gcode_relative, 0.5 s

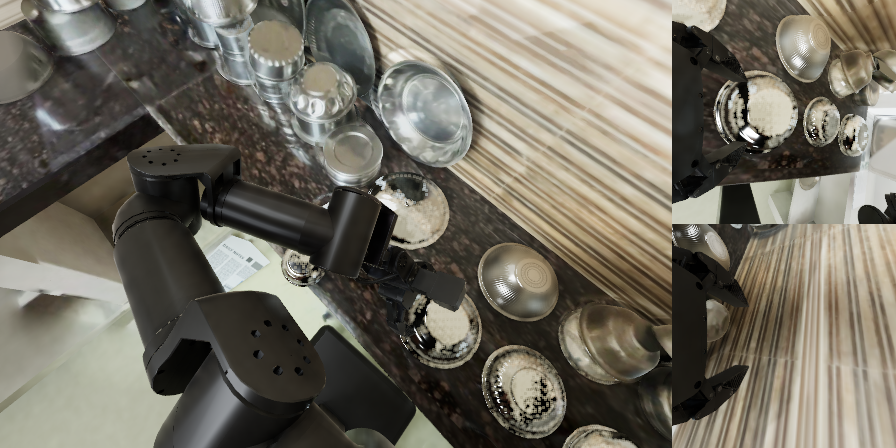R 481 -344 256, 94 23 -24, 25 -97 3, 103. L 271 93 19, 11 -57 -82, -98 -19 0, 103. Camera 102 200 698, 27 24 -93, 66 -75 0

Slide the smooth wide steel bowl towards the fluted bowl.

T2 G91 G1 X1.6 Y-12.3 Z-0.1
